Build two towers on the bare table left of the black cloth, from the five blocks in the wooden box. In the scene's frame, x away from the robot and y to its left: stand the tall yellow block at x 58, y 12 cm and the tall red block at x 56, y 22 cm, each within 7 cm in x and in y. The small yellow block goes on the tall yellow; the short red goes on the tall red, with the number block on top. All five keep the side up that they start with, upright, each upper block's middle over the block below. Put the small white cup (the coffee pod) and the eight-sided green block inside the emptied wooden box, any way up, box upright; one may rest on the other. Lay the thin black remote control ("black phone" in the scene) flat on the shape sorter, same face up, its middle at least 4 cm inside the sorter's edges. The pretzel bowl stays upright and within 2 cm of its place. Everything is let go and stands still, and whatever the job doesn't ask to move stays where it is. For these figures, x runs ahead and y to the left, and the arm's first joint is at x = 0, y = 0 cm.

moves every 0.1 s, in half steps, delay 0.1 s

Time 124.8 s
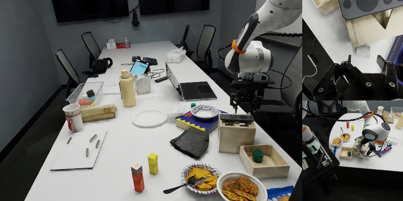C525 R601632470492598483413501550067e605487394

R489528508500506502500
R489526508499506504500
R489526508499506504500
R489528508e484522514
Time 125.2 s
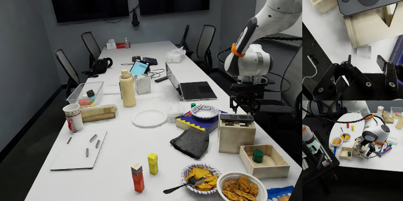C525 R601635470492598483414501551067e605489395

R487522508e484518512
R489516506
R491510507
R491508507
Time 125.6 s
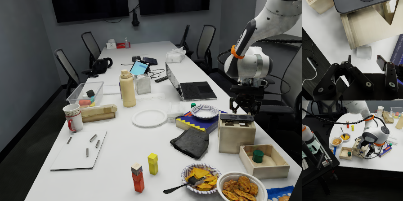C525 R600638470490598483415501553067e605491396

R491506507
R491506505
R492506503
R493506503
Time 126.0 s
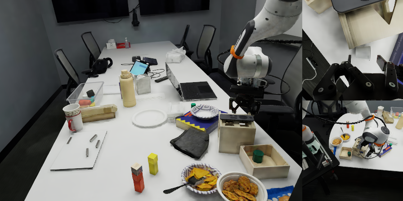C525 R600638471490598483415500553067e604491397

R498504502
hold
hold
hold
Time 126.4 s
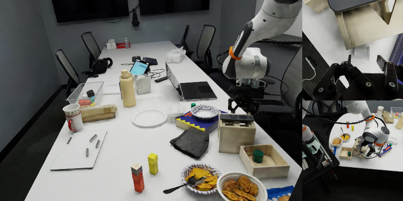C525 R599639471490598483415500553067e603492397

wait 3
R494506499500496500500
R488514498500490500500
R488532498500490500500
R490546501500494500500
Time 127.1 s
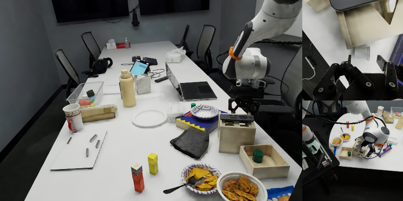C525 R599639471490598483414500551067e603492397

R493542503
R495542503
R495538505
R493534505
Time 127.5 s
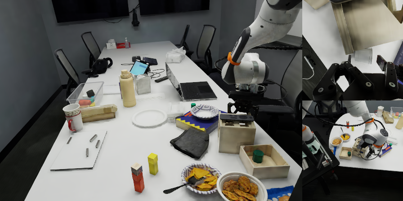C525 R599645470491598483413501549067e602496399

R493530505
R491524505
R491522505
R491520505
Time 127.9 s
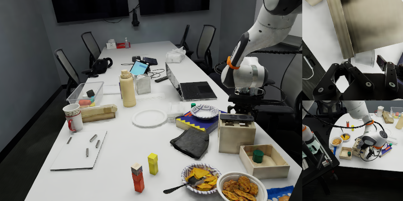C525 R599649470492598483413501549067e602499401

R491520505
R493518503
R493514503
R492508503
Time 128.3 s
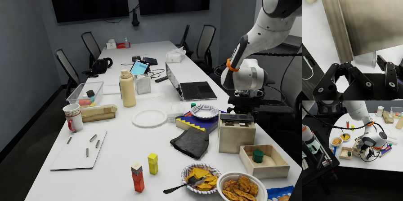C525 R599652470492598483413501549067e602501402

R492504503
R491502505
R492502503
R493502503
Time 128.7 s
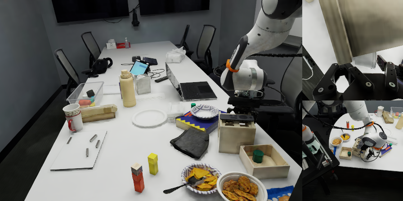C525 R598652471492598483413501549067e602501402

R498502502
hold
hold
hold
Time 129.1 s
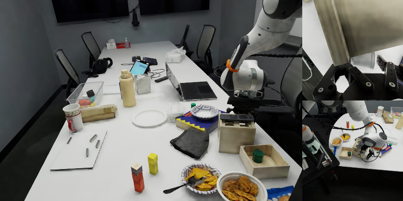C525 R598652471490598483413500549067e603501402

hold
hold
R500500498500500498460
R500500498500500498460
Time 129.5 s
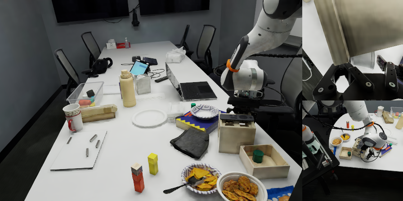C525 R598652471490598483413500549066e603501402

R500498498500500498460
R500498498500500498460
R501498496498500498460
R501498496498500498460
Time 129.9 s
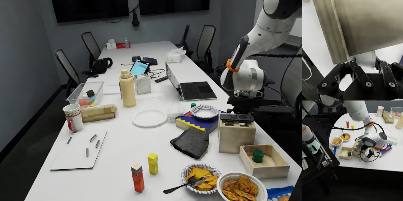C525 R598652471490598483413500549046e603501402

R505478507498500498460
R512458518
R512416518
R511378510
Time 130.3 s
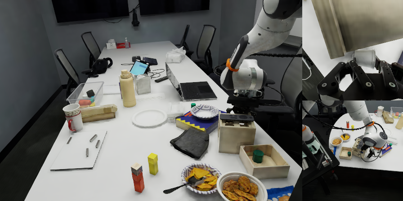C525 R598651473490598484413499549046e603500402

R510342499
R507322491
R507314477496500497490
R509316467
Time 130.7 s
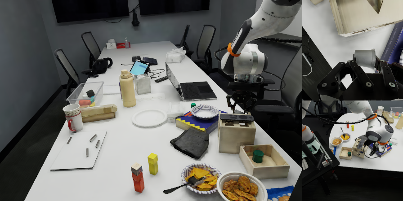C525 R598632478490598485412498548046e603491396

R507344422499494496490
R507370384501490496490
R505414359501486494490
R505442353503484496490
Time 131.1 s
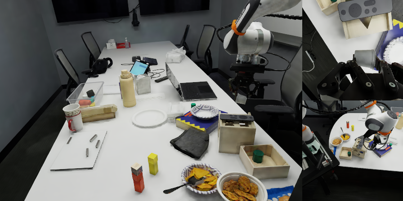C525 R597611472490598486411498545046e604477385

R507460359507484497490
R510474390507486497490
R509478396507486497490
R507480396508484497490
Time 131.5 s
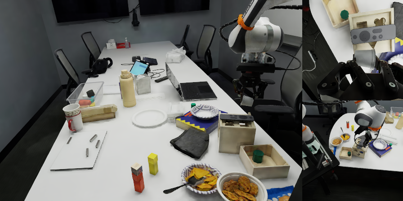C525 R597607456492599486408498539046e605467372

R506480390508482497490
R505480408508484497490
R504480406508484497490
R502484403510482497490
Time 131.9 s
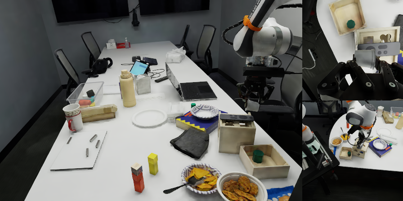C525 R597606443494599488406499533046e606462363

R502488393510480497490
R501488409508484499490
R501494409508482499490
R499502409508482499490
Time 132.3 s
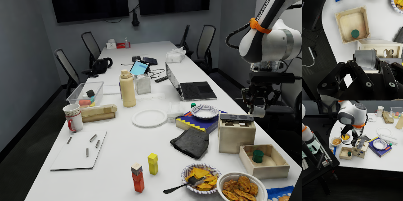C525 R597607431496599490403499526046e607459355

R500510401510480497490
R500508419508484497490
R499518423508484497490
R498530429508484499490
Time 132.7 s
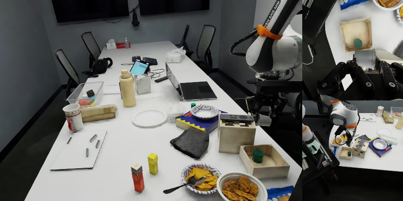C525 R597610419498600493402499518046e607457350

R497544425510482499490
R499538439508484499490
R499552449506486499490
R498566461504486499490
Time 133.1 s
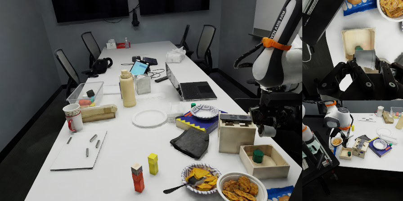C525 R596616410499600497401499511046e606458350

R499582467505484497490
R498572473502488498490
R499580482502490498490
R499586490502492498490
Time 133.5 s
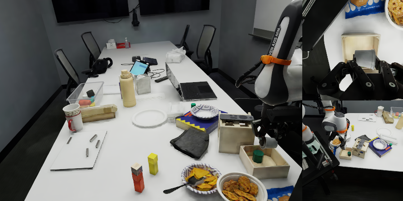C525 R596626405500600499400500505046e603461360

R503566496
R504568503
R503566508
R500550512
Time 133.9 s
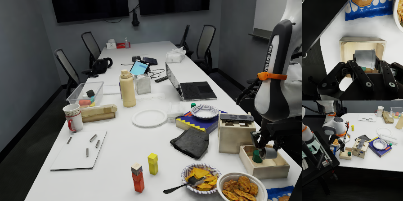C525 R596636402501600500400501502046e600468373

R501550510
R501546510
R501540510
R501538508
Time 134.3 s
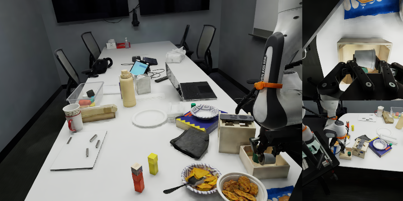C525 R596642403501600500400501502046e599475382

R501532508
R499528508
R499524508
R499522508
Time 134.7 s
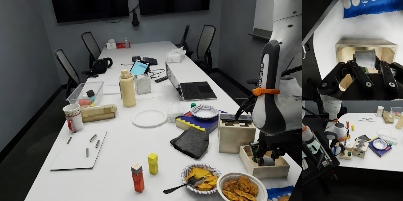C525 R596647403501600500400501502046e598479386

R499522508
R501520506
R501516506
R499510506
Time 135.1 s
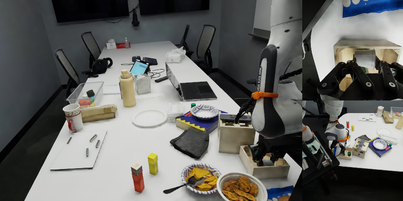C525 R596650403501600500400501502046e597482389

R499504506
R499502508
R499500508
R499500506
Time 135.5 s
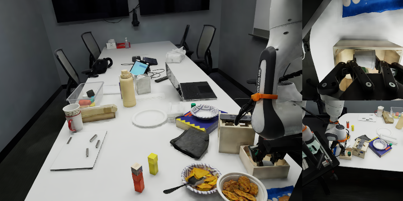C525 R596651403501600500400501502046e597484390

R499500504
hold
hold
hold
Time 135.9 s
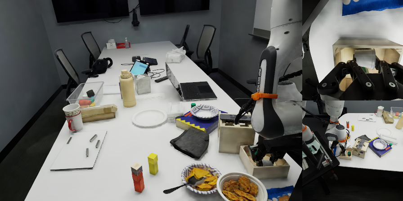C525 R596651404500600500400500502046e598484390

hold
hold
R502498500500500500514
R502498500500500500510
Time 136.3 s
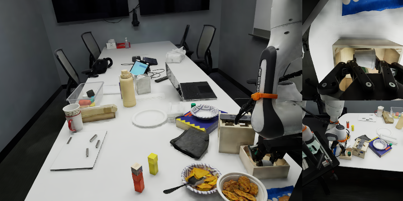C525 R596651404500600500400500502046e598484390

R502498500500500500510
R500498500500500500505
R500478500
R500460500
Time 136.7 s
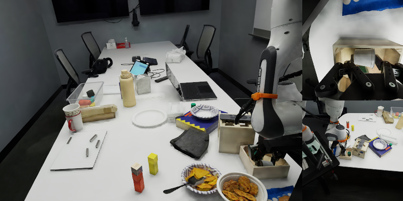C525 R596651404500600500400500502056e599483390

R500424500
R501392496
R501362490
R500344484
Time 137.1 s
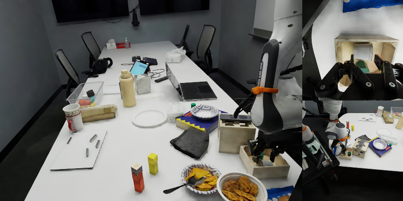C525 R596644406500600501400500502056e600477384

R501374480
R502412476
R500450472
R504476472
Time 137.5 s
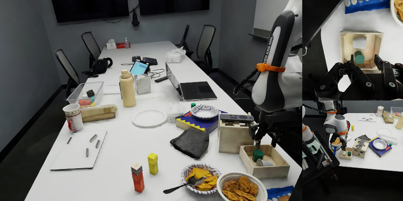C525 R596629407500600502400500501056e602464366

R505488479
R505492482
R502492488
R499492494
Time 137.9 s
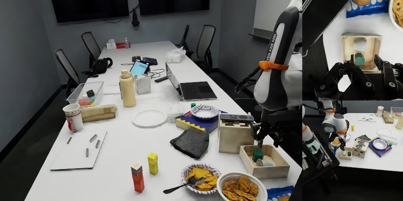C525 R596628404500600500400500501056e602462363

R499492496
R498496500
R500498500
hold
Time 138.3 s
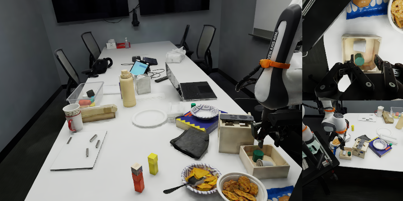C525 R596626404500600500400500501056e602461361

hold
hold
hold
hold
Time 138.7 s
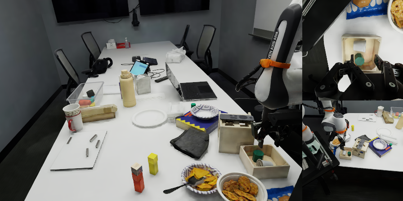C525 R596626404500600500400500501056e602461361

hold
hold
hold
hold
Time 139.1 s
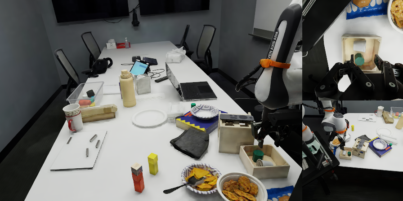C525 R596626404500600500400500501056e602461361

hold
hold
hold
hold
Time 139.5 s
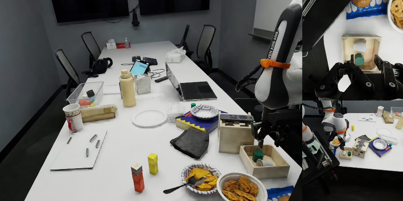C525 R596626404500600500400500502056e602461361

done
